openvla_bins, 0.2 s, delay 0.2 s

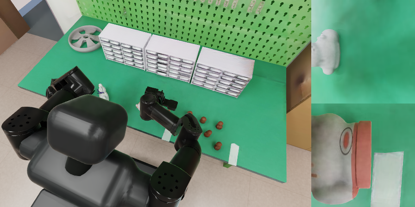R -9 57 1113, -1 50 87, -31 82 -48, 95. L -487 -129 1206, 37 -18 91, -86 -45 26, 100. Camera 1040, 0 -50 -87

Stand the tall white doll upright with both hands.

132 124 128 129 106 92 128 128 128 128 128 128 128 238
